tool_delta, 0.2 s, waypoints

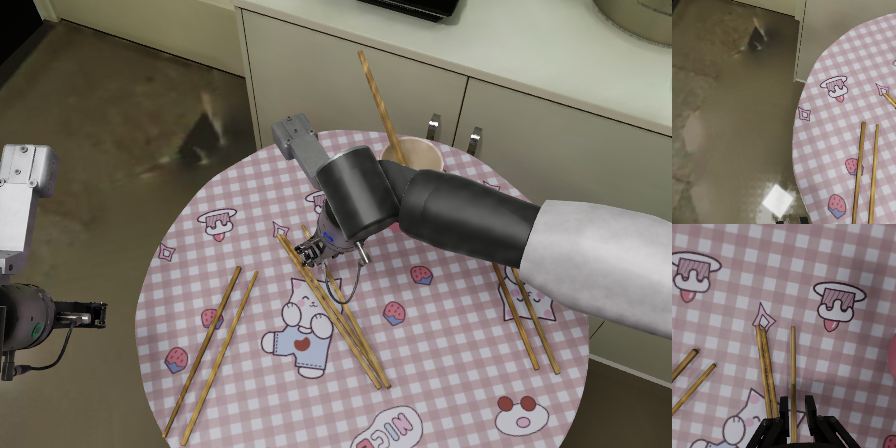R -13 784 439, -13 96 25, 91 1 43, 15. L -277 692 314, 2 91 42, 100 0 -4, 14. Camera 823, 0 85 53, 100 0 0

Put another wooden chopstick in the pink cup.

R498500506500500500501 L500500500500500500501
